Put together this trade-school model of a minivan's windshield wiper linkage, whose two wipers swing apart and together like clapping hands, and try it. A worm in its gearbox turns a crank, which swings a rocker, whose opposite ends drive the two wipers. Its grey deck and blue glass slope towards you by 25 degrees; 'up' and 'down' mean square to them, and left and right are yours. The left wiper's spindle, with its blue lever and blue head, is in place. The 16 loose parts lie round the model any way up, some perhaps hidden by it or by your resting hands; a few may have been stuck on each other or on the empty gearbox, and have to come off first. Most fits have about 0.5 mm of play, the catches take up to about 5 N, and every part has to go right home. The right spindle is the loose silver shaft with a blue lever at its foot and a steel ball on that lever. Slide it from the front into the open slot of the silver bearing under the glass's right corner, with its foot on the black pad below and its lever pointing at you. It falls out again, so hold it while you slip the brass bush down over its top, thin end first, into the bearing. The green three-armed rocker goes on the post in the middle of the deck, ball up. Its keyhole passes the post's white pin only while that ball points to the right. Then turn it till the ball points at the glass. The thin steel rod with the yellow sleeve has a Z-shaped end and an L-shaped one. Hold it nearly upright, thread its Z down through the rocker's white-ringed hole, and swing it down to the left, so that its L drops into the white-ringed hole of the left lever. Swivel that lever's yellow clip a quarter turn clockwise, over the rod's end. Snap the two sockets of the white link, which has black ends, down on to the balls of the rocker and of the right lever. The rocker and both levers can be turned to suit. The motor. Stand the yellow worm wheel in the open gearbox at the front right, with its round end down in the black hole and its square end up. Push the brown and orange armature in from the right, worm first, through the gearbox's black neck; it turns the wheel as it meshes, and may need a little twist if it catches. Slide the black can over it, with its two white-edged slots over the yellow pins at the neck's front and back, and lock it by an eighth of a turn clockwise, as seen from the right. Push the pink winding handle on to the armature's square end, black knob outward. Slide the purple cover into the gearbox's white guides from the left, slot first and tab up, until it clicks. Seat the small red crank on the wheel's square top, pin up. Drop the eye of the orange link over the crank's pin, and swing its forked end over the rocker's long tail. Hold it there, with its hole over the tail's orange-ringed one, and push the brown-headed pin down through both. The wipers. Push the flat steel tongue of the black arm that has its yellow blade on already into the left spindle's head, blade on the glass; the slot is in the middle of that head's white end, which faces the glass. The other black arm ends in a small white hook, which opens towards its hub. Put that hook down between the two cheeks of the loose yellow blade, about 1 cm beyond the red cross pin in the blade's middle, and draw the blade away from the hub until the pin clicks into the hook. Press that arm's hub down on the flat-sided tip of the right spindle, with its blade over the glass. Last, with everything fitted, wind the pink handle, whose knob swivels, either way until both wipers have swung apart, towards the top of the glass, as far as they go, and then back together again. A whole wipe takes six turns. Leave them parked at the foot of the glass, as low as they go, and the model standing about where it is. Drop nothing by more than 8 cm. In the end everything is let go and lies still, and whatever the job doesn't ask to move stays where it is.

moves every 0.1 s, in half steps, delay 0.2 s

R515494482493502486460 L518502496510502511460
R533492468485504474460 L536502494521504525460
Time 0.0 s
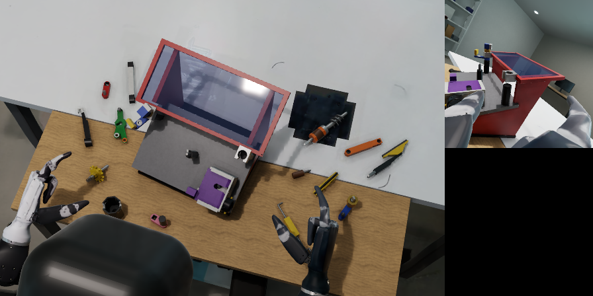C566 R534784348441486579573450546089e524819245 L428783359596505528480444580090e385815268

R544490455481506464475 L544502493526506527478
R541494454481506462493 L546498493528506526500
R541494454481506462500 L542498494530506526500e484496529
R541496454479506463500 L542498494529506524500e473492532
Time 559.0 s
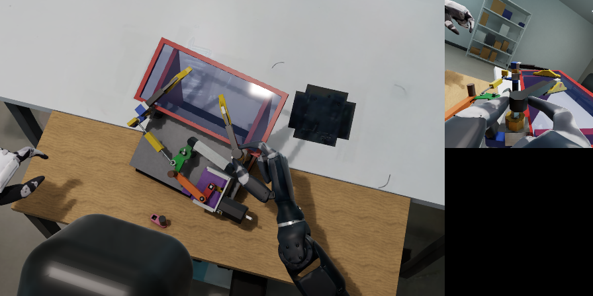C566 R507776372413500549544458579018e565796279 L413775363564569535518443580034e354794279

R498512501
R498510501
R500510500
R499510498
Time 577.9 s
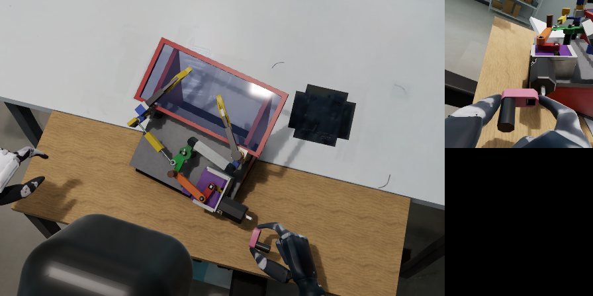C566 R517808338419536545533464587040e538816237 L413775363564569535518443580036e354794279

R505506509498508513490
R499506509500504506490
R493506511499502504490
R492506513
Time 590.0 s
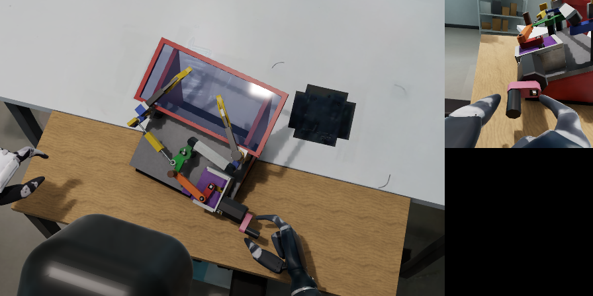C566 R515810343417528548546489588043e515820249 L413775363564569535518443580036e354794279

R497500497e490500501
R495500498
R497500497
hold
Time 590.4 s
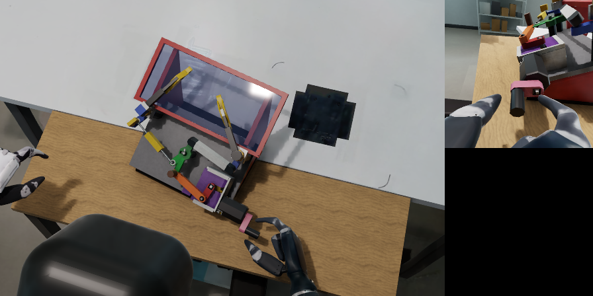C566 R515810342417527548547488588042e513820248 L413775363564569535518443580036e354794279

hold
hold
hold
hold
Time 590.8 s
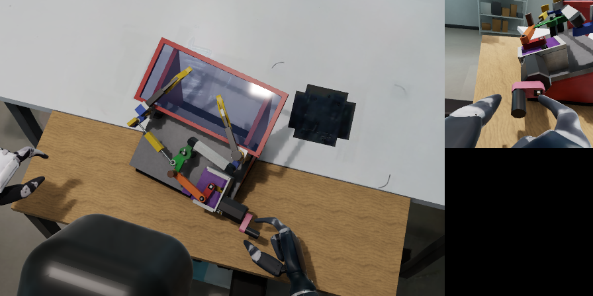C566 R515810342416527548546488588041e513820248 L413775363564569535518443580036e354794279

R498502501
R498504501
R499504503
R499506503
R499504503499500503477
R501502502499500503477
R501500502500500500491
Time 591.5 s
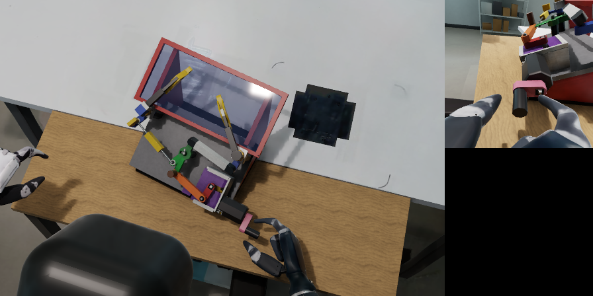C566 R515811342416527547546488588034e513820248 L413775363564569535518443580036e354794279

hold
hold
hold
R500500500500500500485
R500500500500500500485
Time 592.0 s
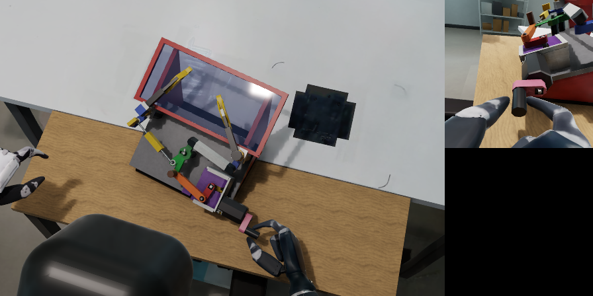C566 R515811342416527547546488588017e513820248 L413775363564569535518443580036e354794279

R499500498500500500490
R499500498500500500491
R497502499500500500491
R500500500
R500500500
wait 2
R500508500
R500516500
R501518504
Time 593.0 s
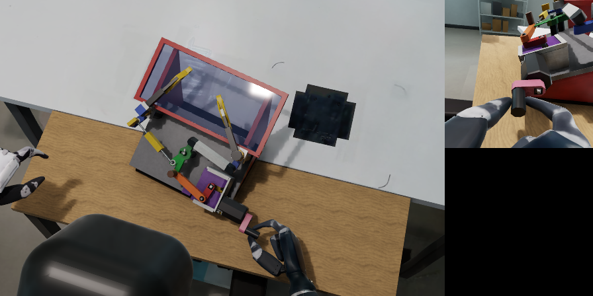C566 R515811342416527548546488588014e513820248 L413775363564569535518443580036e354794279

R504518505
R504518507
R505518509
R506516513
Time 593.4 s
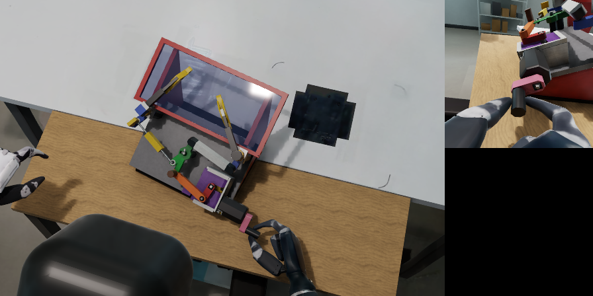C566 R515813343416526548546488588014e513820248 L413775363564569535518443580036e354794279

R508514516
R511510520
R512506521
R512500523
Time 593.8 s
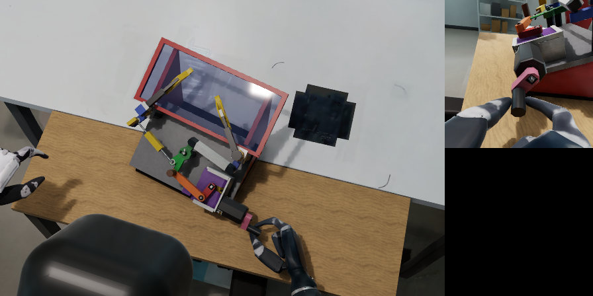C566 R516815346416526548546488588014e514820250 L413775363564569535518443580036e354794279

R512496523e525498519
R512492523e525498517
R513488521
R511484520
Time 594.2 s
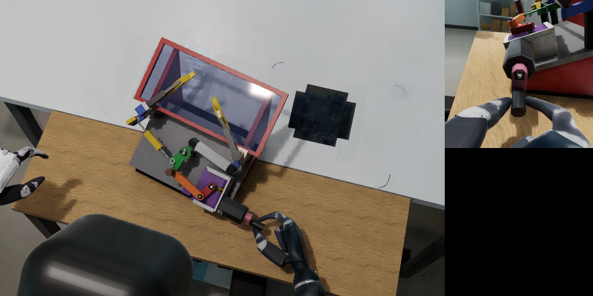C566 R518816349416526547546489588014e516820253 L413775363564569535518443580036e354794279

R510482516
R507480514
R504480511
R503478509
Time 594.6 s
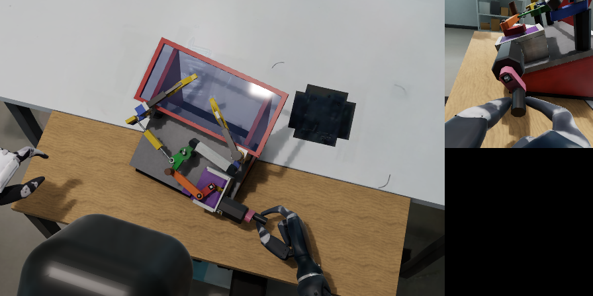C566 R519814351416527547546489588014e519819255 L413775363564569535518443580036e354794279

R503478508
R502478506e493498517
R501478504e489498518
R495476504
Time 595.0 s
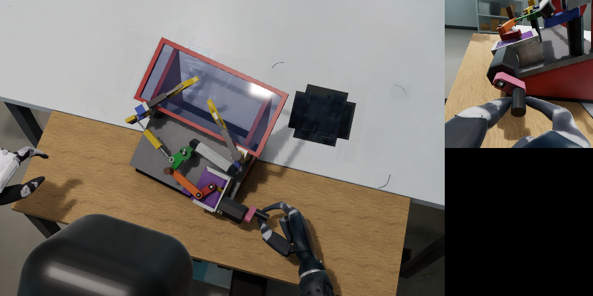C566 R520812352416527547546490588014e520819257 L413775363564569535518443580036e354794279

R495478504
R494480500
R496480499
R494482496
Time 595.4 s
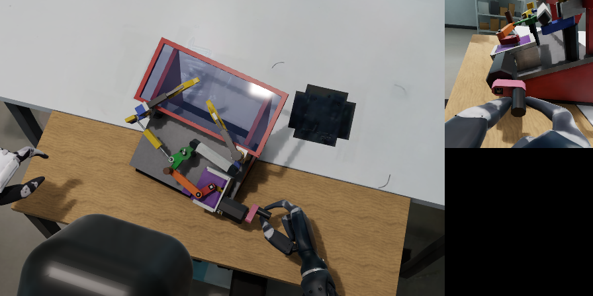C566 R521809352417527548547489588014e519819259 L413775363564569535518443580036e354794279

R492484496e486500509
R491484492e481500506
R487484492
R488486489
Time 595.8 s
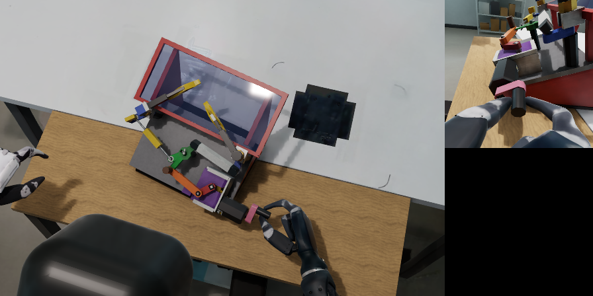C566 R520806351416527548546488588014e518819259 L413775363564569535518443580036e354794279

R489488487
R488492483
R487496481
R487500479
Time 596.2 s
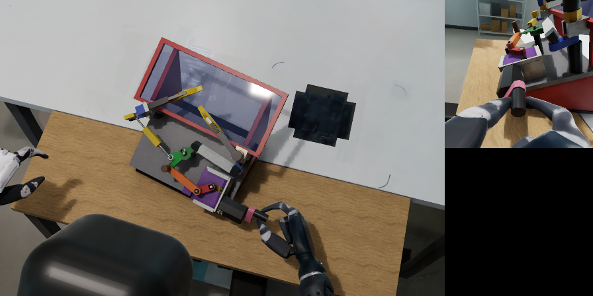C566 R519804349416527548546488588014e516819259 L413775363564569535518443580036e354794279

R487504479
R487508481
R488512483
R489514485
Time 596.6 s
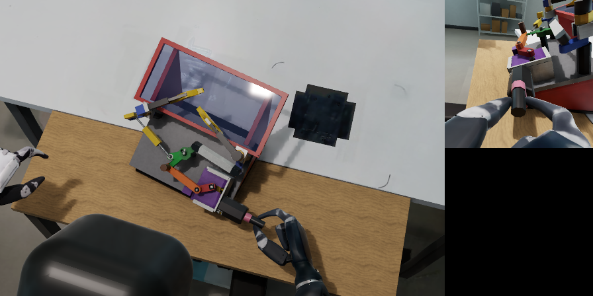C566 R517804345416527548546488588014e513819255 L413775363564569535518443580036e354794279

R489516487
R492514490
R493514492
R494512496
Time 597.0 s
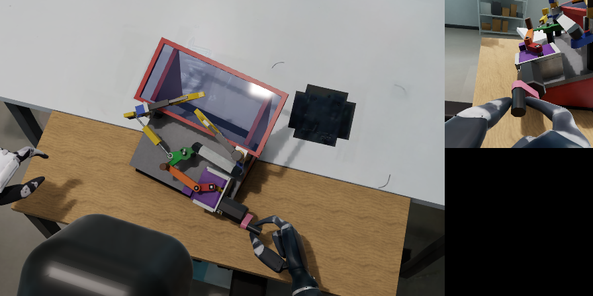C566 R515807343417527548546488588014e511819252 L413775363564569535518443580036e354794279

R494514496
R495514498
R495514498
R497514499
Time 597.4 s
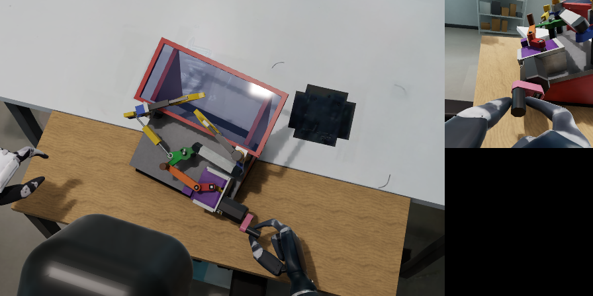C566 R515809342417527548547488588014e510819250 L413775363564569535518443580036e354794279

R497516499
R497512499
R497506499e510500492
R496506499e510500492
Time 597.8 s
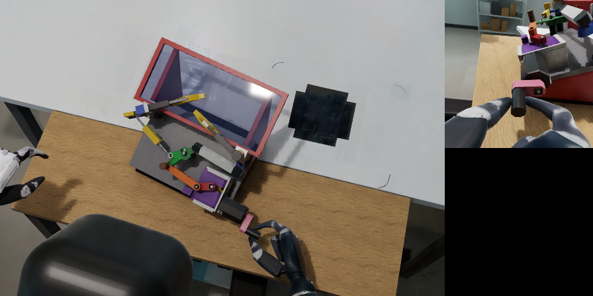C566 R515811342417527548547488587014e510819249 L413775363564569535518443580037e354794279

R497504497
R497504497
R497504497
R497504499
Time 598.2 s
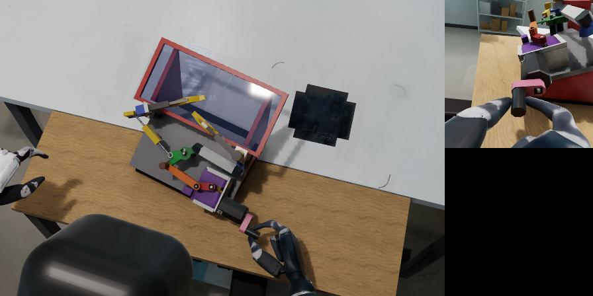C566 R515811342417527548547487587014e511820249 L413775363564569535518443580037e354794279

R497502499
R497502499
R497502499
R497502499
R497502499
hold
R498506501
R498512501
R501514504
R502516506
R503516508
R504516511
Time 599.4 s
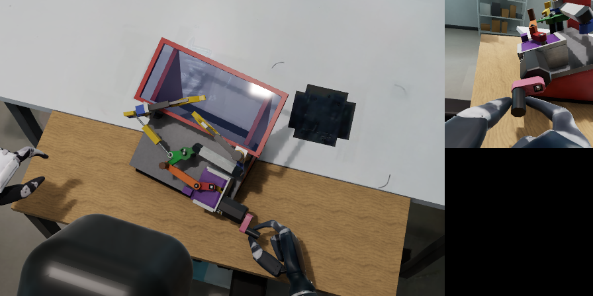C566 R515812343416526548547488588014e511820249 L413775363564569535518443580037e354794279

R507516514
R508514516e521500506
R509510520e524500509
R512506521
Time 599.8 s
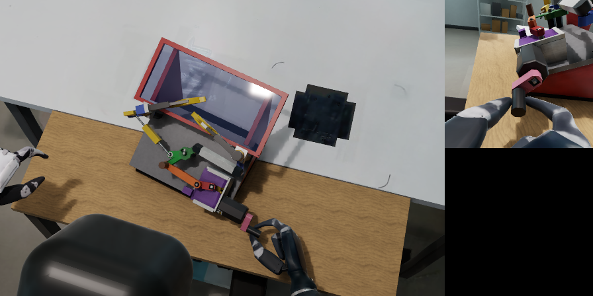C566 R516815344416526548546488588014e512820250 L413775363564569535518443580037e354794279

R515502525
R513496525
R513490525
R513488525
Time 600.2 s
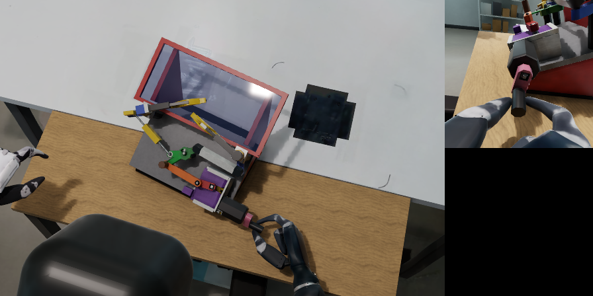C566 R517816347416526547546488588014e516820252 L413775363564569535518443580037e354794279

R512484523
R512480521
R510478518
R510476516
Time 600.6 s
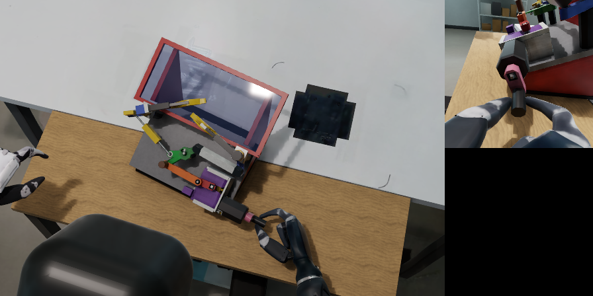C566 R519815350416526547546490588014e518819255 L413775363564569535518443580037e354794279

R507476514
R506474513
R505474509
R504474507
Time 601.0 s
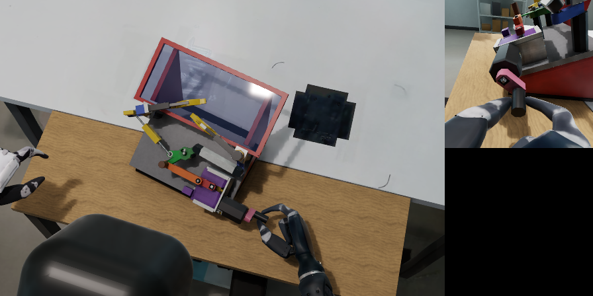C566 R520813352416527547546490588014e519819257 L413775363564569535518443580037e354794279

R504472507
R504472505e491498516
R501470504506500498491e487498517
R497468503506500500491
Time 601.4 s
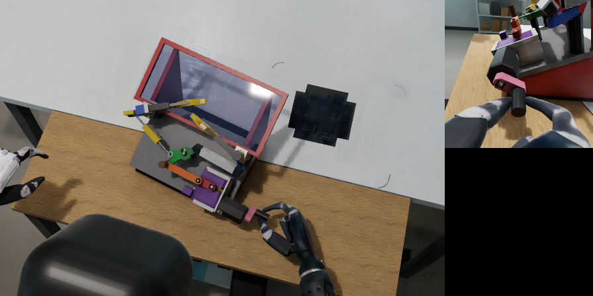C566 R520812352416528547546492588014e519819258 L413775363564569535518443580037e354794279

R494470500506500500491
R495468498506500500491
R492466494506498500491
R491470492506498500491
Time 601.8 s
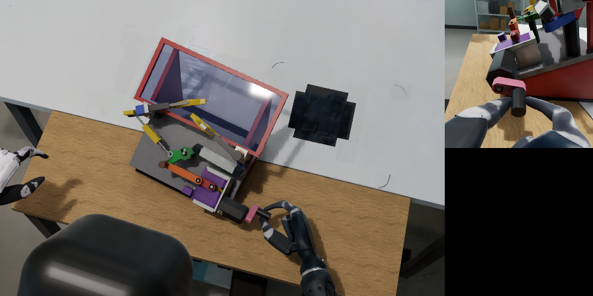C566 R521809352417528548547492588014e518819259 L413775363564569535518443580037e354794279

R490478489
R492484488e481500500
R491488486e480500496
R489490487
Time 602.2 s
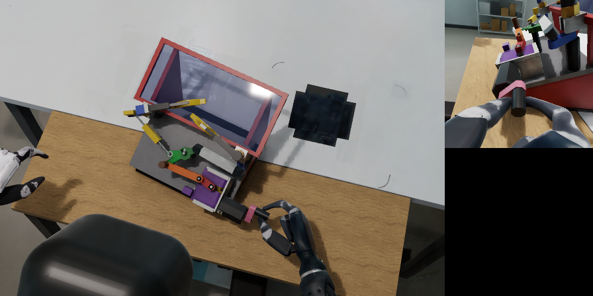C566 R519805350416527547546488588014e518819259 L413775363564569535518443580037e354794279

R490496482
R490498482
R490502482
R490506482
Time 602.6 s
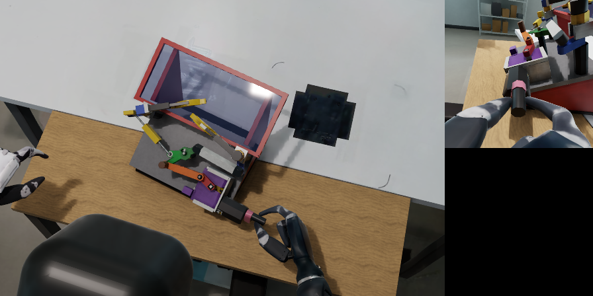C566 R517804347416527547546488588014e515819257 L413775363564569535518443580037e354794279

R491510486
R494510489
R498504494
R499504496
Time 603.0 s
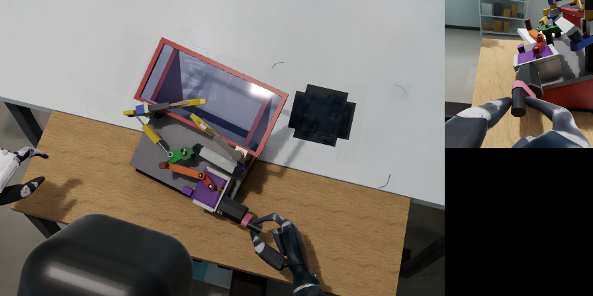C566 R515806343416527547545489588014e512819253 L413775363564569535518443580037e354794279

R497504497
hold
R499504498
R499506496
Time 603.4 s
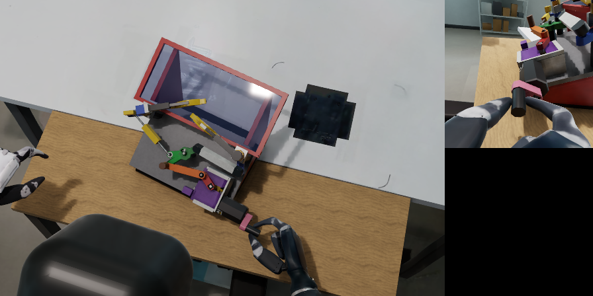C566 R515808342416527547546489588014e511819251 L413775363564569535518443580037e354794279

R499504498
hold
hold
hold
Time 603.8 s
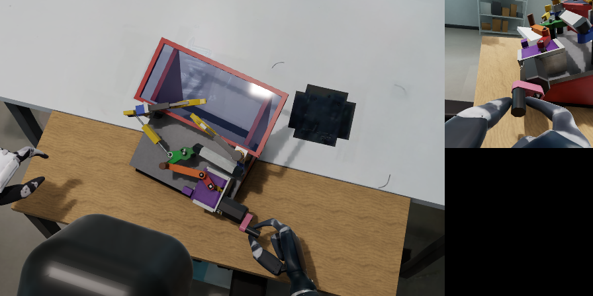C566 R515809342416527548546489588014e510819251 L413775363564569535518443580037e354794279

hold
hold
R497502499
R497508499
R497512499
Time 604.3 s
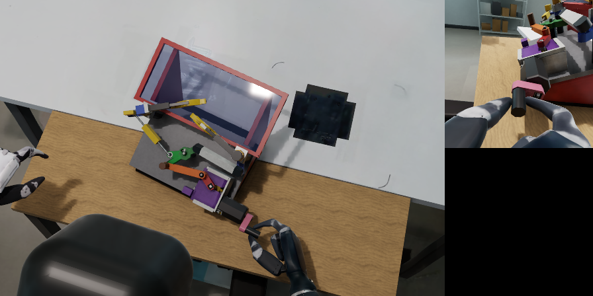C566 R515809342417527548547488588014e510819250 L413775363564569535518443580037e354794279

R499516498
R500518500
R501518502
R501520502e514500491
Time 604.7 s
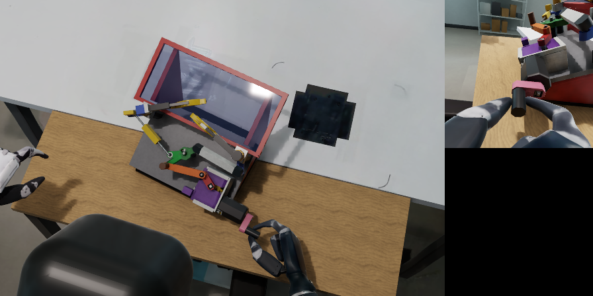C566 R515810342417527548547487588014e510819250 L413775363564569535518443580037e354794279

R501520504e516502490
R504518505
R505520509
R506520513
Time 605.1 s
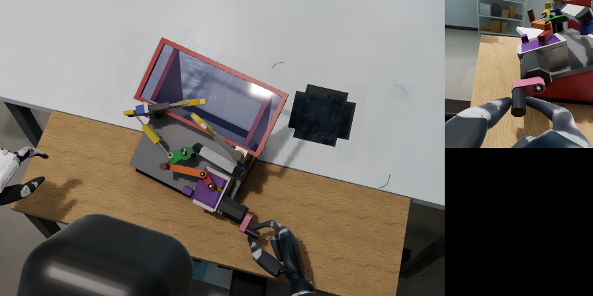C566 R515812343416525548547487587014e511820249 L413775363564569535518443580037e354794279

R509518514
R510514518
R512512521
R515508525e526500514
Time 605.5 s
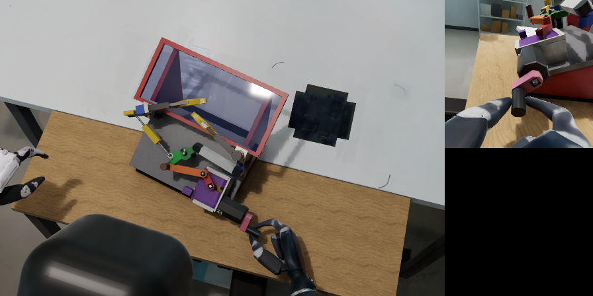C566 R516814344416525548546488588014e512820250 L413775363564569535518443580037e354794279

R515504526e529500516
R515498525
R517494526
R515488526
